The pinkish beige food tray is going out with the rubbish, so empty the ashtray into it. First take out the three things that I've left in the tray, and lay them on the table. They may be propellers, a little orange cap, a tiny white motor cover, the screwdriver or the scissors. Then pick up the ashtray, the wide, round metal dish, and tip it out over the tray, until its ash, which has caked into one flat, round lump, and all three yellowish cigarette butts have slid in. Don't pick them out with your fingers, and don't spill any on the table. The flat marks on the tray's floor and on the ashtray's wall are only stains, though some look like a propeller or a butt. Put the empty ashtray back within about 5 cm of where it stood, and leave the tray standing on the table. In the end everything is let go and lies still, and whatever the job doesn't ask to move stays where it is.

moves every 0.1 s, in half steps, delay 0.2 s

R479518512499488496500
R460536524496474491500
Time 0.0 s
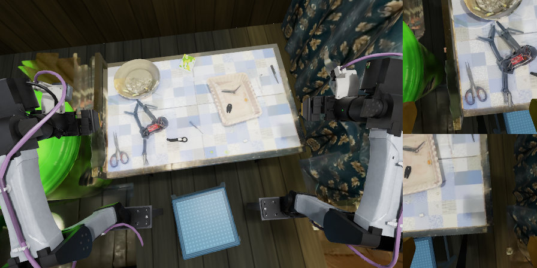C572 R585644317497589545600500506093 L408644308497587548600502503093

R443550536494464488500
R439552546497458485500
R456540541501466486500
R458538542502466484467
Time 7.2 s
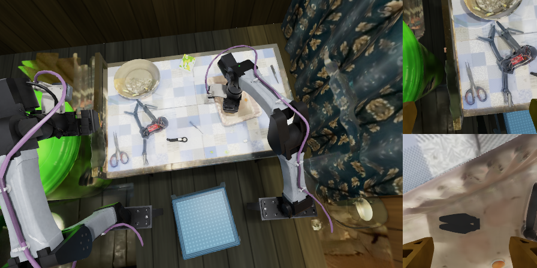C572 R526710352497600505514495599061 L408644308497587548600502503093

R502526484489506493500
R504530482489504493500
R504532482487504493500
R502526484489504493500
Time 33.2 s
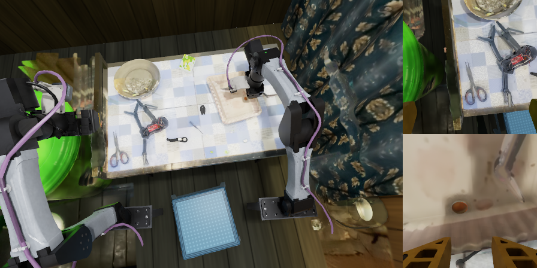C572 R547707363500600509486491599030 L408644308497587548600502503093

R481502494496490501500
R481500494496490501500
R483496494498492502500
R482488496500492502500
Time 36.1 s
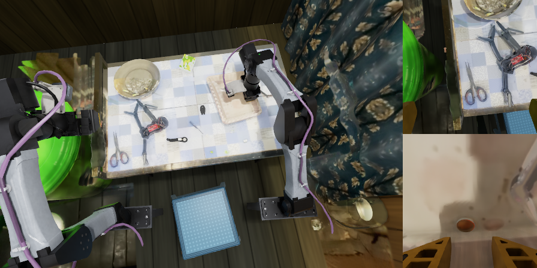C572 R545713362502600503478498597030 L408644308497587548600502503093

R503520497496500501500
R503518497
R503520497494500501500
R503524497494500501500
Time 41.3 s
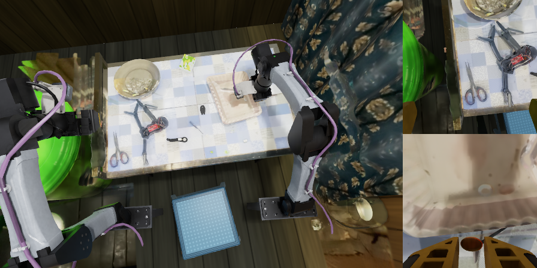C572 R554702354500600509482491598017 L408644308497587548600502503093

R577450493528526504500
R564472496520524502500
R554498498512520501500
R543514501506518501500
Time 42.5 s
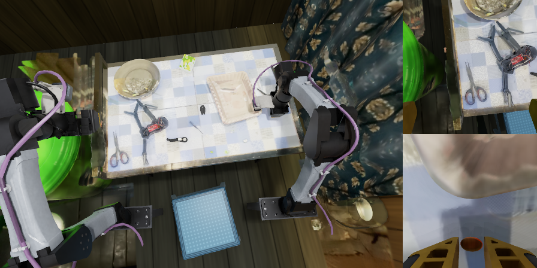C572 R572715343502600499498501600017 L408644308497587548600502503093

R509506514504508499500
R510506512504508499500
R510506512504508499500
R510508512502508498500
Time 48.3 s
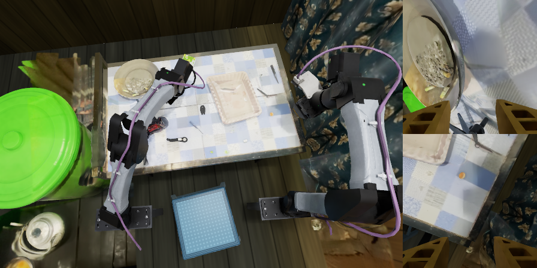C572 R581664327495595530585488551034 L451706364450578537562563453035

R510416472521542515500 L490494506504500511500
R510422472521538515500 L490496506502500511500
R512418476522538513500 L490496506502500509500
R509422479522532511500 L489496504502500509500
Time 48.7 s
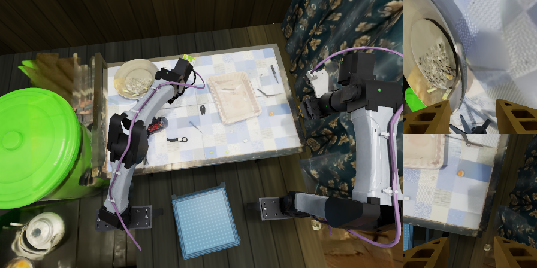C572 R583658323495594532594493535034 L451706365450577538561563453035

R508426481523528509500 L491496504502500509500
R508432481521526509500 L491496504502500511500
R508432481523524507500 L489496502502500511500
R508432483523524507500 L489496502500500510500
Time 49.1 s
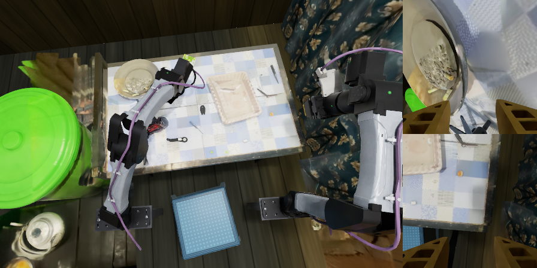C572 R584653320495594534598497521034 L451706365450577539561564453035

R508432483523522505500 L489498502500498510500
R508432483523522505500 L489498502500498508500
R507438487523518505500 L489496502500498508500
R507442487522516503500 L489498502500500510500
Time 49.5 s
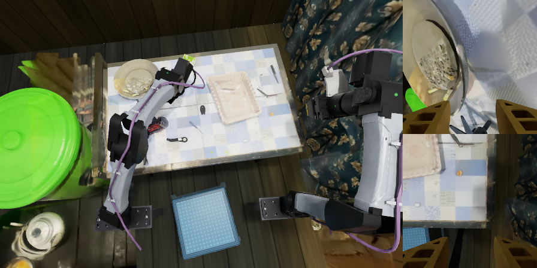C572 R584651319496594535599500514034 L451705365450577539561564453035

R506446491522512501500 L489498502500500510500
R504448493522510501500 L489498502500500510500
R503448495522508501500 L489498502500498510500
R503448495522508501500 L489498502500498510500
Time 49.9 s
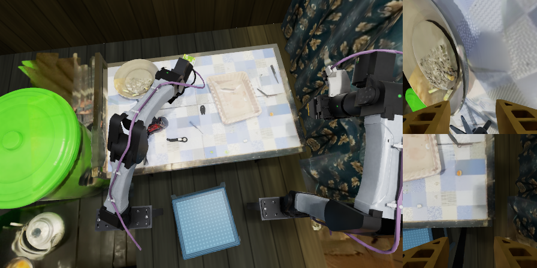C572 R585650318496594535600501510034 L451705365450577539561564453035

R503448495522508501500 L489498502500500510500
R503448495522508501500 L487500501500500510500
R505448495523508499500 L488500499500498510500
R505448495523508499500 L488500499500498510500
R503454495520506500500 L488500499500498510500
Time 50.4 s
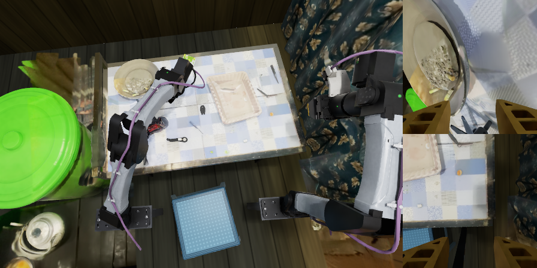C572 R585649318496594535600501510034 L451705366450577539561564453035

R505464497516506500500 L488500499500500510500
R504468499514506501500 L488500499500500510500
R504470501514506501500 L488500499500500510500
R504468501515506499500 L488500499500498510500
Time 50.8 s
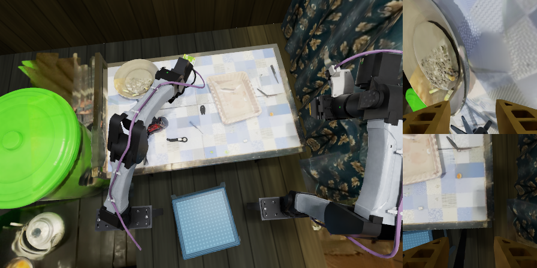C572 R585647317496592538600501509034 L451705366450577539561564453035

R504470499515506499500 L488500499500498510500
R504470499515506499500 L490502500498498508500
R504470501515504499500 L490502498498500508500
R504470501515504499500 L492502498498500508500
R504470501515504499500 L492504498498500508500
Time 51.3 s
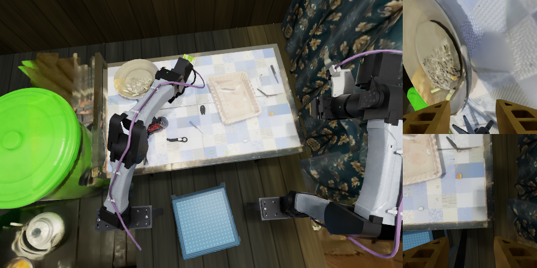C572 R585647317496592538600501508034 L450705366449576540561565454035

R504470501515504499500 L492504498498500508500
R504470501515504499500 L490504498498498508500
R504470499515504499500 L492504498498500508500
R504472501515504499500 L492504498498500508500
R502478502510504500500 L492504498498500508500
R501484506508502500500 L490504498499498506500
R503488507506502499500 L490504498499498506500
R503490507506502499500 L492504498499500506500
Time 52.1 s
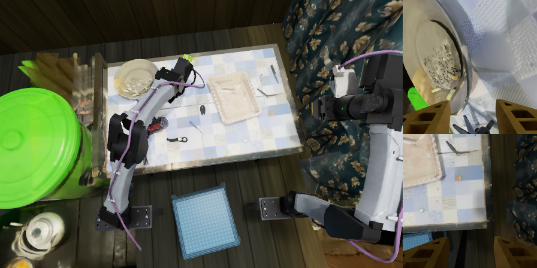C572 R585644316497591541600500507034 L450705366448576540560565454035

R503492507506502499500 L495504497497500505500
R503492507506502499500 L483518504
R503492507 L471530512
R503492507 L473532510
R503492507 L469540511
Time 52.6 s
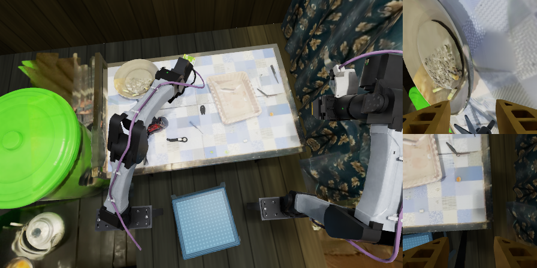C572 R585644316497591542600500507034 L450704366448575540560566454035

R503492507 L469544510497498505500
R503492507 L478540507495500505500
R503492507 L478544505495500505500
R501496504 L480542506495500503500
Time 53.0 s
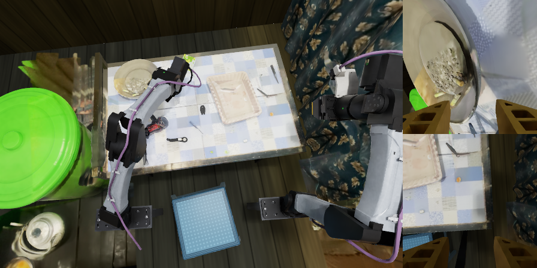C572 R585644316497591542600500507034 L447706368448575541560566455035

R501496504 L478540505
R501496504 L481536502495498503500
R501498504 L483538502495498503500
R501498504 L483540502495500503500
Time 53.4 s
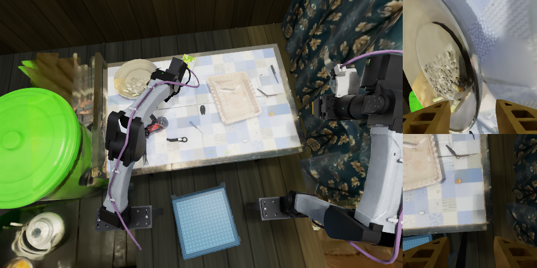C572 R585643316497590543600500506034 L445709370448575541559567455035

R501498504 L481542502493500503500
R501498504 L479542501493500503500
R501498504 L484536500493498503500
L488532497493498503500
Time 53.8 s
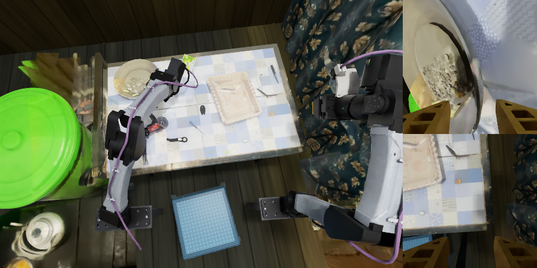C572 R585643317497590543600500506034 L444710371448574541559567455035

L493530496493500503465
L493524496496500501465
L492520498496500501486
L492518498497498503493
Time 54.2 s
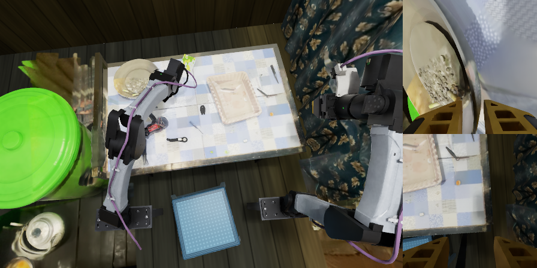C572 R585643317497590544600500506034 L443712371447575540559566454011

L492516498497498503493
L492516498497498503493
L492516498
L492516498
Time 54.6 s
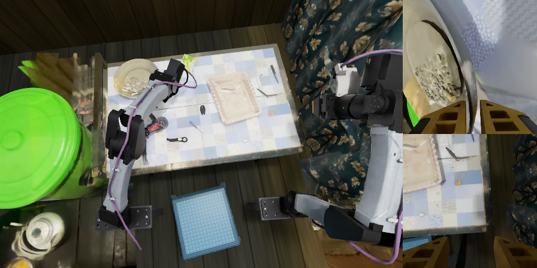C572 R585643317497590544600500506034 L443713371448575540559566454007

L492516498
L492516498
L492516498
L492516498
L493514496
L493514496
L495512497
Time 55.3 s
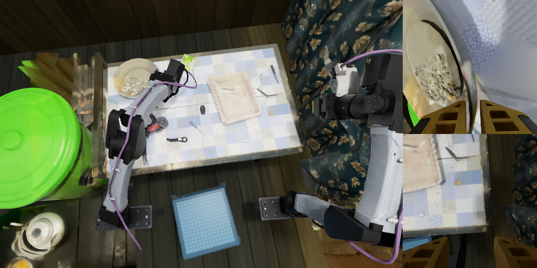C572 R585643317497590544600500506034 L443713371447574541559567454007

L495512495
L497512495
L497512495
L499488496496504499493
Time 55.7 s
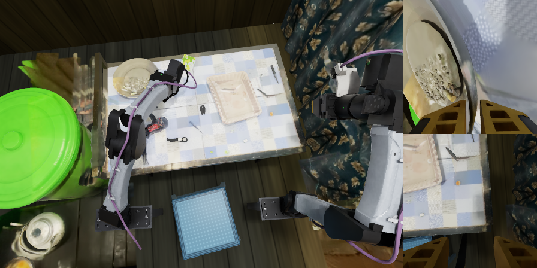C572 R585643317497590544600500506034 L443713371446574541558567455007

L499464496496506499493
L502440498496508499493
L504416499496510499493
L513390497498518498493
L522370495504522499493
L531350490507528497493
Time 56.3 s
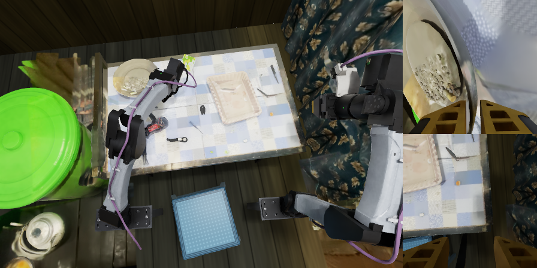C572 R585643317497590544600500506034 L443711371447575539556565450007

L526352494513522495493
L532338493518526494493
L553346481516532493493
L571358467512542494493
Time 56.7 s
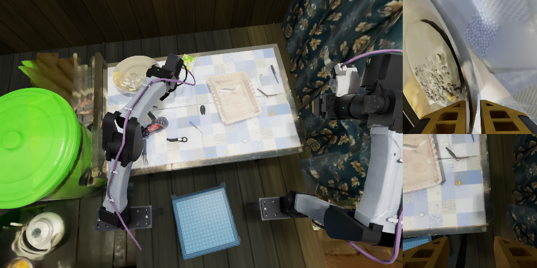C572 R585643317497590544600500506034 L444703369451577541551563442007

L586386454510544492493
L593408449510546492493
L585424460513540489493
L585428468518538485493
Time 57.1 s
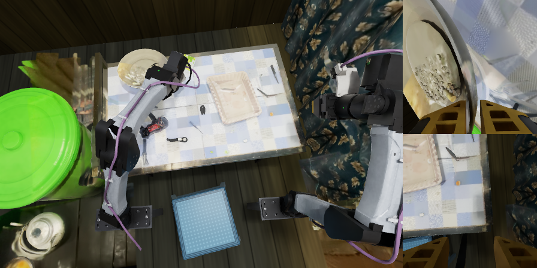C572 R585643317497590544600500506034 L453693364459578548540562433007

L589424471520538484493
L586420474520534482493
L592414473523536481493
L594416472523538479493
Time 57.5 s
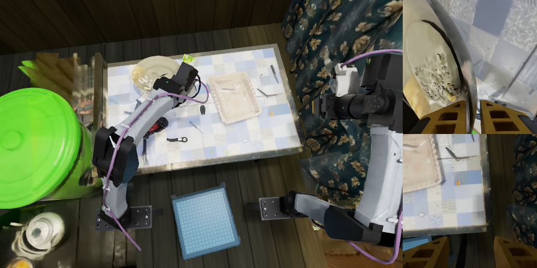C572 R585643317497590544600500506034 L464694356469580550527559424007

L586418472521536480493
L592420471519536478493
L597420470519538478493
L590422471519536478493
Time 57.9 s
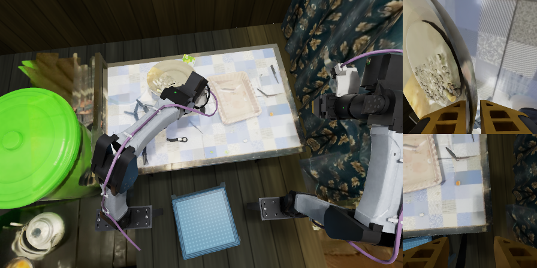C572 R585643317497590544600500506034 L476693349480581554515557420007

L594420466519538478493
L598418466518538475493
L593418470518536475493
L598416466518536473493
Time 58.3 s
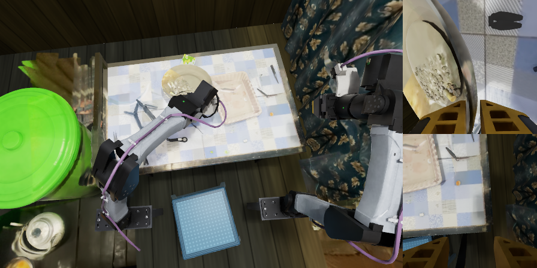C572 R585643317497590544600500506034 L487694343491583556502556417007

L599418463516538473493
L594418464516536473493
L599416463516538473493
L601416461517540471493
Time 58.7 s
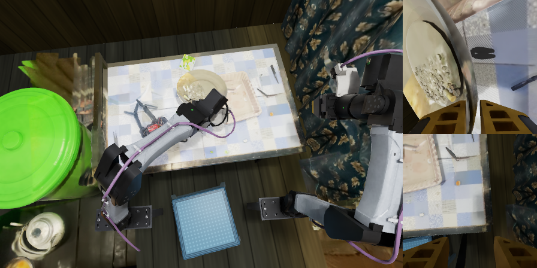C572 R585643317497590544600500506034 L499694336502583555490555417007

L596416464515538471493
L599416461515540471493
L604416458513540470493
L601416461513538470493
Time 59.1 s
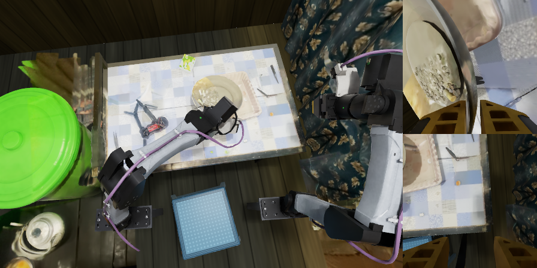C572 R585643317497590544600500506034 L510694330513584553478554419007

L607416460513540470493
L606416464513538468493
L605414470511536468493
L595418480511530468493
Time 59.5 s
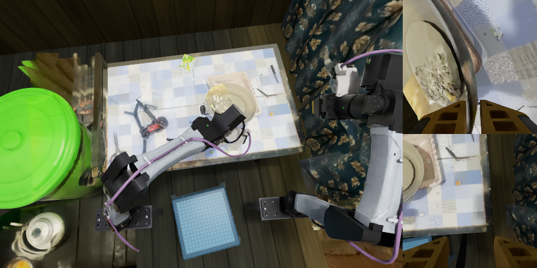C572 R585643317497590544600500506034 L520694322523585548465553423007

L587424485511526470493
L579434487510524474493
L574440488510522475493
L572438487508522473493
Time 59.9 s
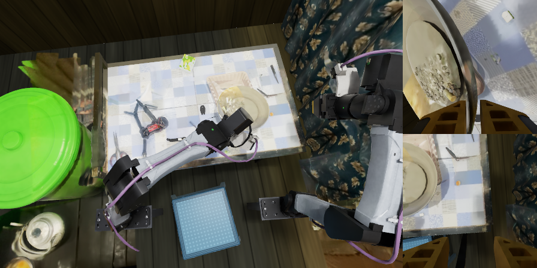C572 R585643317497590544600500506034 L527691318532583545459555427007

L568434489508520473493
L566430490508518471493
L565430492510516472493
L566430490510516474493
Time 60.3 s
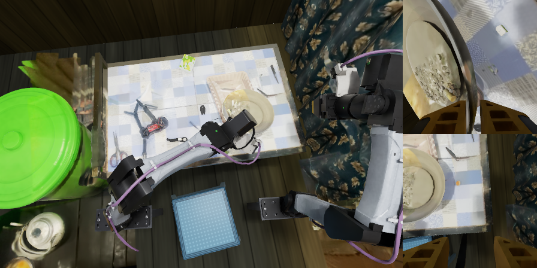C572 R585643317497590544600500506034 L531692316534584543455554429007

L565432492510516474493
L561430495508514473493
L552432497508512473493
L548432498508510473493
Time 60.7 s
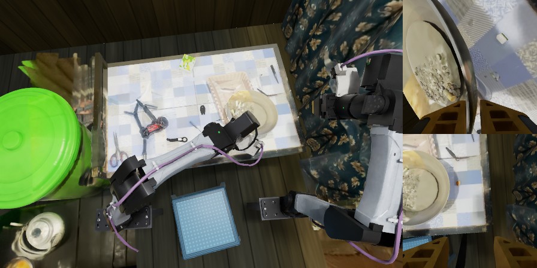C572 R585643317497590544600500506034 L534692315536583542453555431007

L545434500508510473493
L545434500510510475493
L545434500510510475493
L545434500510508475493
L545434500508508473493
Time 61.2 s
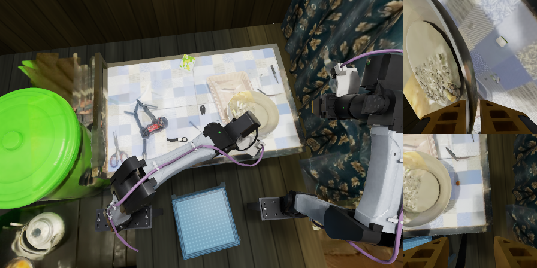C572 R585643317497590544600500506034 L534692314537583541452555432007

L545434500508508473493
L545434500508508473493
L545434500508508475493
L545434500510508474493
L543436501510508475493
L539440500509506477493
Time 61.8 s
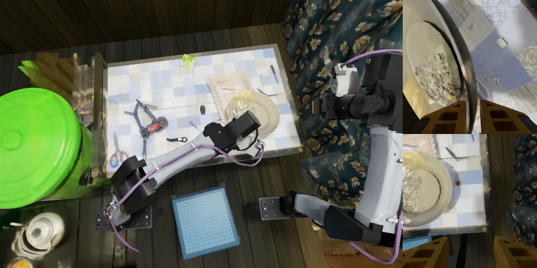C572 R585643317497590544600500506034 L535692314538583541452555432007

L535442500509506479493
L535442500509506479493
L535442500509506479493
L533442501509506479493
L534442502509506479493
L533442501509506479493
L533442501507506479493
L533442501507506479493
L533442501509506479493
L533442501509506479493
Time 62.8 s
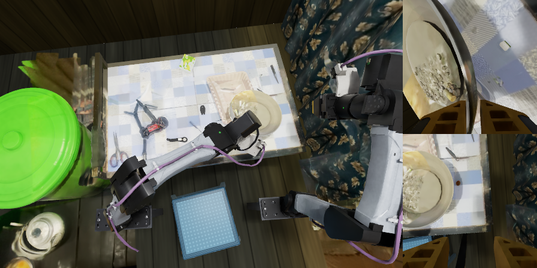C572 R585643317497590544600500506034 L536691314539582541452556432007

L533442501509506479493
L536440504504506472493
L540438505500506465493
L543436508495508458493
L543438508492506455493
